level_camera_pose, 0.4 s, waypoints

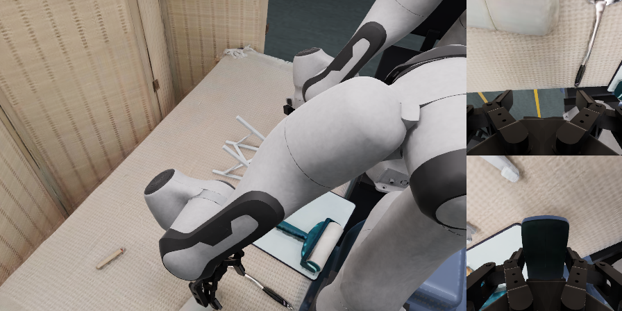R 252 871 754, 15 94 -31, 90 0 45, 53. L -8 817 302, 39 88 -27, 57 0 82, 85. Camera 959, 0 76 65, 100 0 0
R563718438515594469590500545053 L498704326539588473557500582085

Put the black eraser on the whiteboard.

R564721418526594478562500578012
